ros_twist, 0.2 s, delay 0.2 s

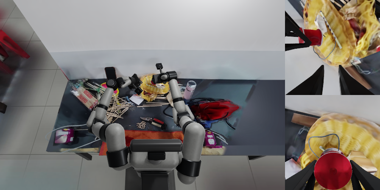R 614 -50 133, 46 37 -80, 30 -92 -26, 48. L 562 66 165, 34 -58 -74, -36 65 -67, 21. Camera -145 35 1221, 50 1 -87, -1 -100 -2

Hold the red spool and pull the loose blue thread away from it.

right_twist: {linear: {x: -0.027, y: 0.000, z: 0.019}, angular: {x: 0.26, y: -0.01, z: 0.13}}
right_gripper: {position: 0.037}
left_twist: {linear: {x: 0.000, y: 0.000, z: 0.000}, angular: {x: 0.00, y: 0.00, z: 0.00}}
left_gripper: {position: 0.022}
